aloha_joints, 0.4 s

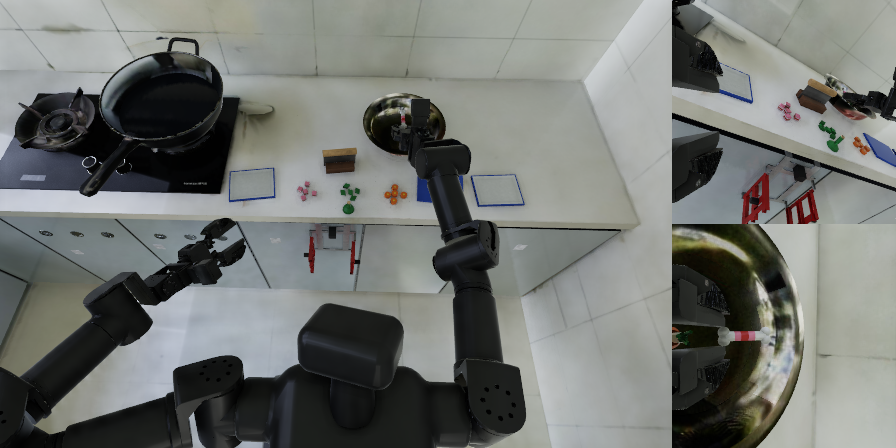R joints -84 -8 45 -28 -53 40 -12, 832 -174 40, 84 5 -54, 6 -100 -1, 21. L joints -53 117 -70 -136 35 -9 -5, 418 304 76, 77 -48 -42, -61 -37 -70, 42. Camera -13 26 961, 47 1 -88, 3 -100 0
[-0.918, 2.046, -1.228, -2.366, 0.610, -0.149, -0.086, 0.51, -1.459, -0.137, 0.780, -0.493, -0.928, 0.706, -0.206, 0.25]

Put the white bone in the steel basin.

[-0.918, 2.046, -1.228, -2.366, 0.610, -0.149, -0.086, 0.52, -1.450, -0.134, 0.784, -0.492, -0.926, 0.697, -0.207, 0.14]
